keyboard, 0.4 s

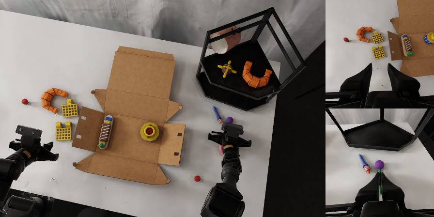R 264 1253 276, 14 66 74, 98 0 -18, 6. L -416 1110 193, 14 86 48, 96 0 -28, 43. Camera 1272, 0 96 28, 100 0 0

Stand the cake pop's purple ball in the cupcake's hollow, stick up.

R> d3 r47 w4 i2 e1 x6 L> x1
